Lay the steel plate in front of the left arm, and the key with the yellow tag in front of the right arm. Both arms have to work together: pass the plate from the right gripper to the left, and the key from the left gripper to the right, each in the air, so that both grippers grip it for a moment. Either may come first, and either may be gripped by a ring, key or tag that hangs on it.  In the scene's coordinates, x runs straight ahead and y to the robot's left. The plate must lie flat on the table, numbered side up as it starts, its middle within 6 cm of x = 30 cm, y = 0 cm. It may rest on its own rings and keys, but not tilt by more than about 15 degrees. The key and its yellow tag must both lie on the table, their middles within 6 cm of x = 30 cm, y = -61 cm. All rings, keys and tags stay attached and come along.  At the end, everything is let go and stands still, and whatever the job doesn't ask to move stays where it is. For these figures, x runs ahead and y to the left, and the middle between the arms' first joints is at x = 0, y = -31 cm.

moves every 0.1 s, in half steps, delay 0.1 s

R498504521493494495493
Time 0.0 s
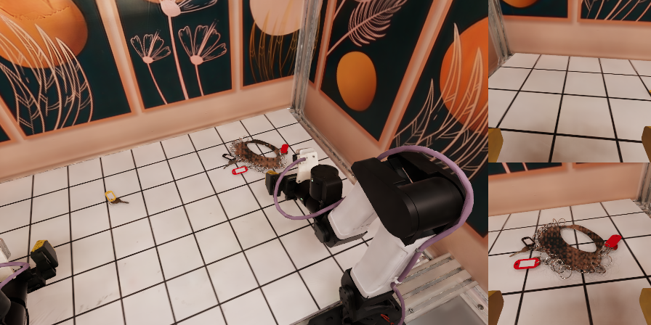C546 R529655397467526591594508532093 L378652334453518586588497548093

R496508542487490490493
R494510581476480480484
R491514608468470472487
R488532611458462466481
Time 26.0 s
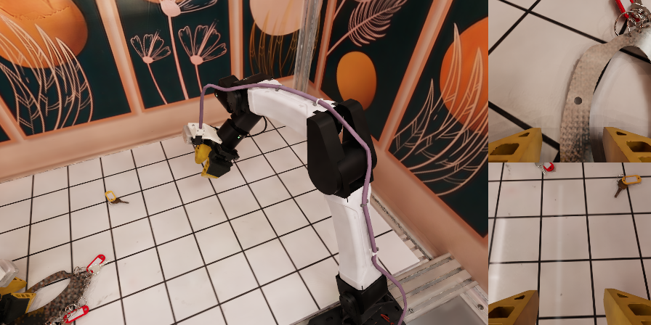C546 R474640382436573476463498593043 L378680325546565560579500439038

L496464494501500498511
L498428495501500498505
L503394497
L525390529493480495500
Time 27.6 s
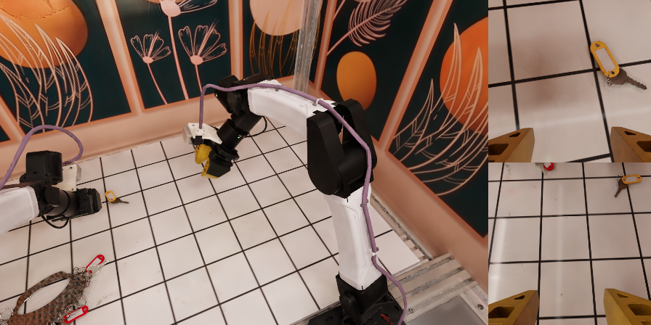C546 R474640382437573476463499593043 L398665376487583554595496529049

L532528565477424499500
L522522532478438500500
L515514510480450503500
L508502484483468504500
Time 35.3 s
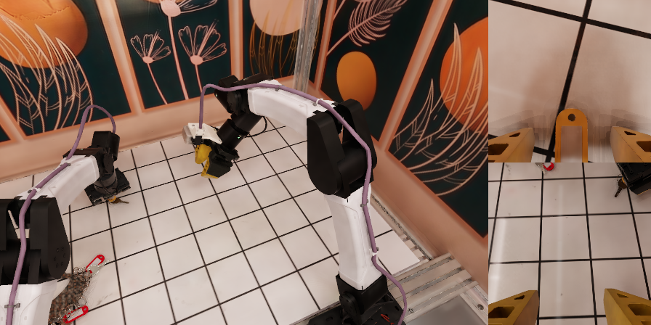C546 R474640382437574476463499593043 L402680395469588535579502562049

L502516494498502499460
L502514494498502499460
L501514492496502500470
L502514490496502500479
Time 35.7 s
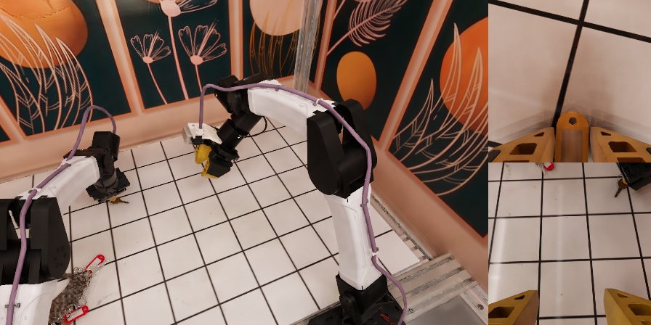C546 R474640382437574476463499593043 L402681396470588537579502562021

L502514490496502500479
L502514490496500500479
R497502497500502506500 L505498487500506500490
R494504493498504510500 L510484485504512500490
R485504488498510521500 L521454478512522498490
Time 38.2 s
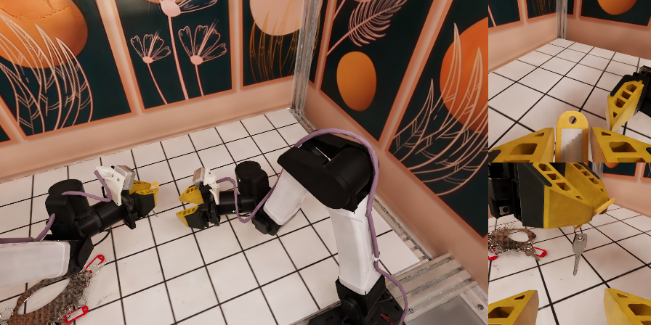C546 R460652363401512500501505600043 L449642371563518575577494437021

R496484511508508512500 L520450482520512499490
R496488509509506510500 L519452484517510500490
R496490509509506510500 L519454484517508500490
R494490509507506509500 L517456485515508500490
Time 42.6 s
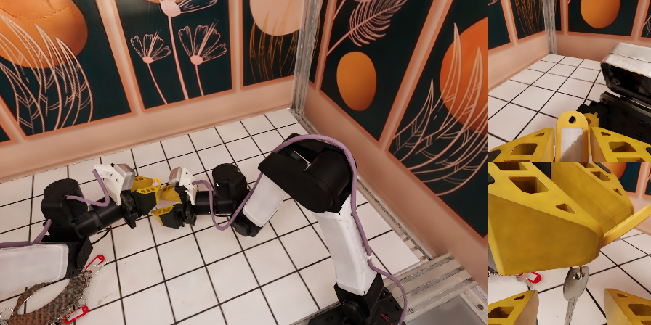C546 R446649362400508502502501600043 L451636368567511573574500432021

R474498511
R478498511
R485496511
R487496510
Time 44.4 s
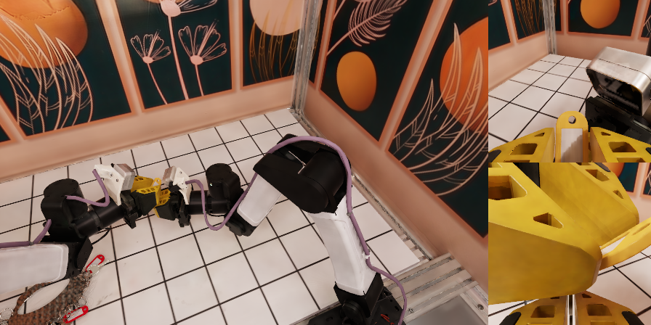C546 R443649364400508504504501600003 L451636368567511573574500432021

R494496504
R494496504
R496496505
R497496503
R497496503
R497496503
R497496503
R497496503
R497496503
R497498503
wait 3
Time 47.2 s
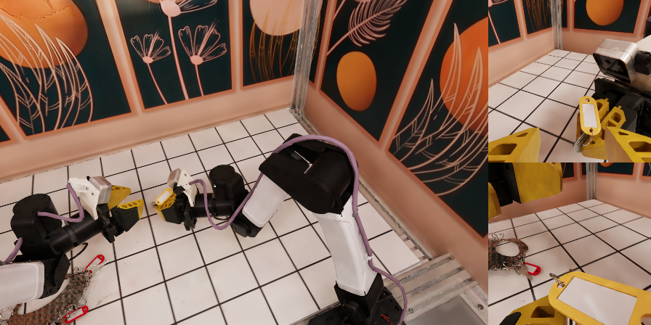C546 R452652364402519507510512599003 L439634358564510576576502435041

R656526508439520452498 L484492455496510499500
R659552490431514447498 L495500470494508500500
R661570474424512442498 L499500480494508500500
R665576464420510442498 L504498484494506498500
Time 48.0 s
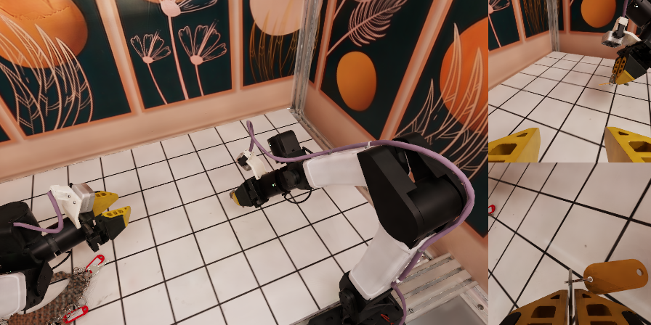C546 R496659374425565510550546573003 L437634354566511574574502433041

R645538437422506454498 L502492490
R634554439434502465498 L502492490
R622556443449498476498 L502492490
R603556451466494489498 L502492490
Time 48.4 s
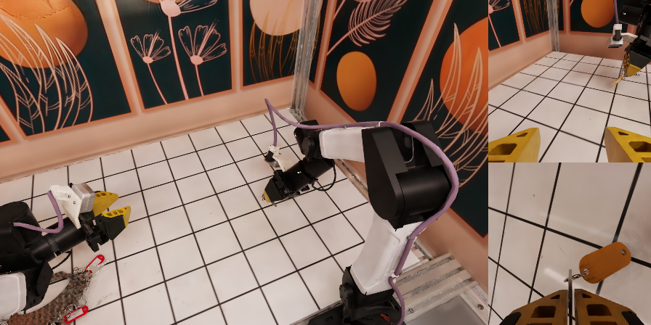C546 R520666375440580495567553553003 L437634354566511574574502433041

R584550467478490496498 L501494492
R560540474485490500498 L500498496
R544530476488490504498 L499504497
R535522477490492504498 L498504499
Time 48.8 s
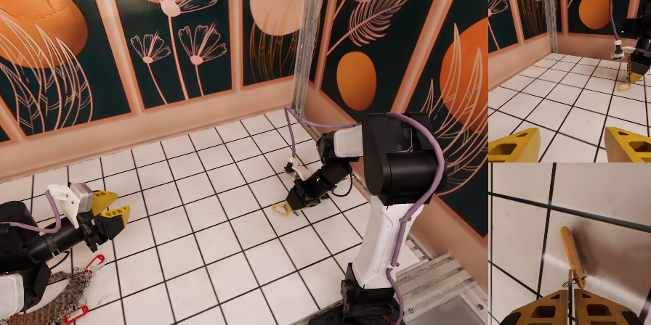C546 R531675376444582490568553550003 L437632353567511573574501432041

R532522480489494506498
R521512478489494506498
R511502477491494507498
R504492474491496505498
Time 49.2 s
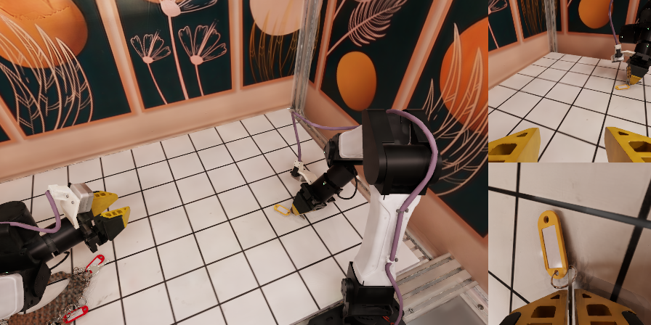C546 R535679376444582489568553551003 L437633353567511573574501432041

R500488472491498505498
R500488472489498506524
R500488472489498506524
R500488472491498507516
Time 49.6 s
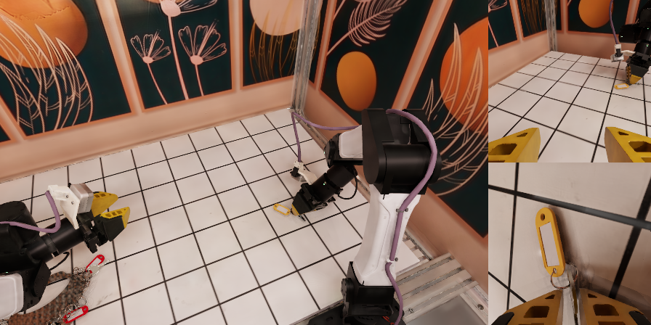C546 R535678376443581488567554551017 L437633353567511573574500432041

R507496477493498502500
R507496477493498502500
R507496477493498502500
R507496477493498502500
R507496477493498502500
R507496477493498502500
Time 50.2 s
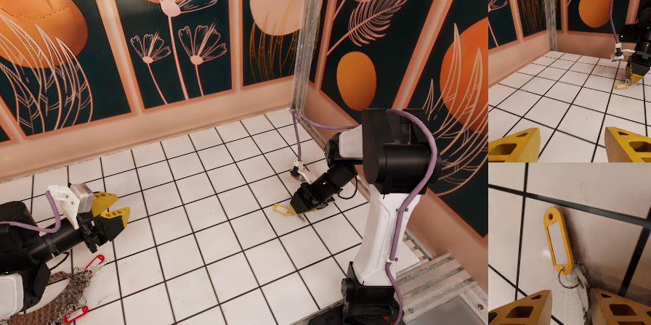C546 R534678376442581487566555551025 L437633353567511573574500432041

R507496477493498502500
R507496477491500501500
R503496477491500501500
R500498478491500501500
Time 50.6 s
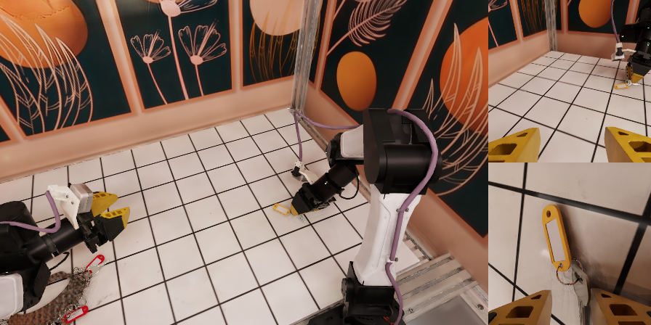C546 R535678376442581488565555552025 L437633353567511573574500432041

R500496478491500501500
R500496478491500501500
R500496478491500501500
R500498478491502501500
R500498478491502501500
R500496478491502501500
R500498478491502501500
R500498478491502501500
R500496478491502501500
R500496478491502501500
R500496478491502501500
R500498478491502501500
R500498478491502501500
R500498478491502501500
R499498480491500501500
R499498480491500501500
R499498480491500501500
R499498480491502501500
R505486483491502501500
R510474487493500502500
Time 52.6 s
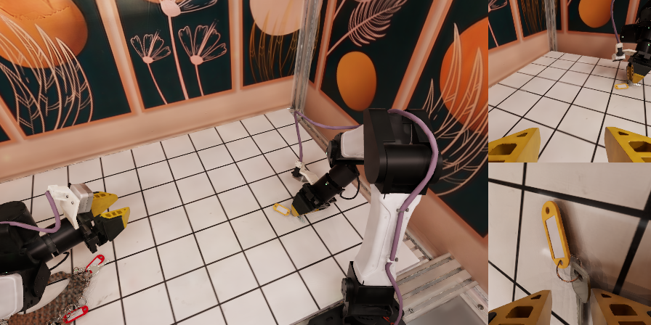C546 R536678375443581486566555551025 L437633353567511573574500432041

R518452492
R524428505
R523402513506500502514
R519388512506498502514
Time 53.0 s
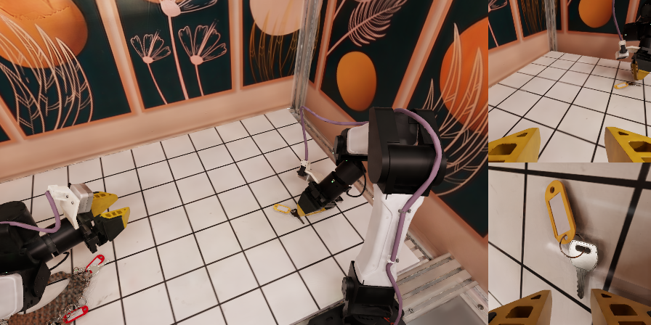C546 R540672374443581484567557549032 L437633353567511573574500432041

R510400502503498503513
R504418495500498504506
R500448489
R497466492
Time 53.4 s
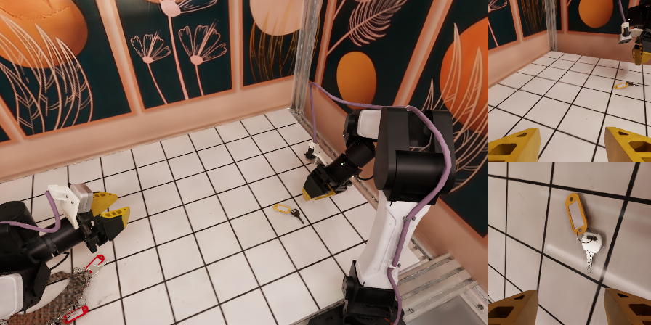C546 R543661375443581484566556549044 L437633353567511573574500432041

R494474498
R494476504
R495478507506500502500
R494478509506500502500
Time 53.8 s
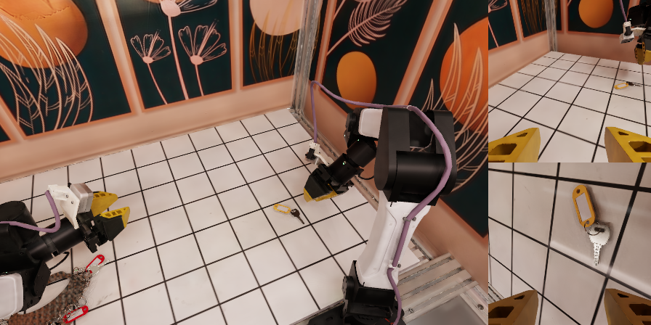C546 R543660374443580482566558548044 L437633353567511573574500432041

R494478509507500503500
R494478509507500503500
R494478510507500503500
R496478511507500503500
R496478511507500503500
R494478510507500503500
R494478509507500503500
R494478509507500503500
R494478509507500503500
R494478509507500503500
R494478509507500503500
R494480509506500502500
R495486507
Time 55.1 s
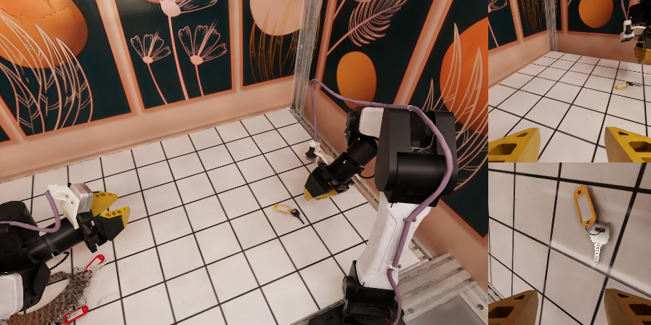C546 R543658374443581484566556550044 L437633353567511573574500432041

R494494504
R495498502
R495498502
R495498502
R495498502
R495498502
R495498502
R495498502
R495498502
R495498502
R496500500
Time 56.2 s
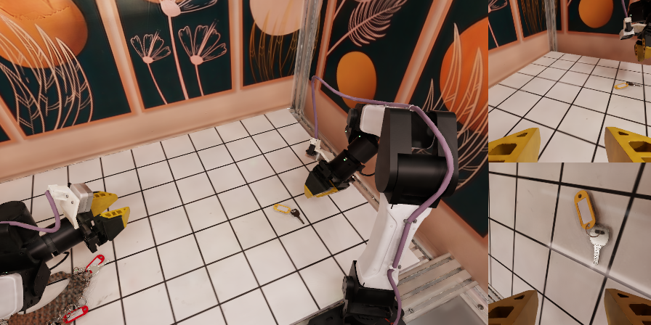C546 R543657375443581485566556550044 L437633353567511573574500432041

R496500500
R496500500
R496500499
R496500499
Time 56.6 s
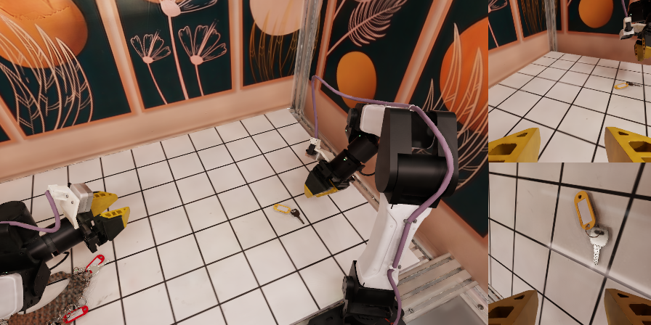C546 R543657375443581485566556550044 L437633353567511573574500432041

R496500500
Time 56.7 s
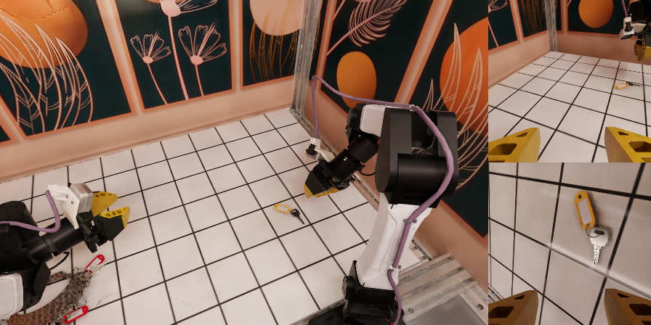C546 R543657375443581485566556550044 L437633353567511573574500432041

done
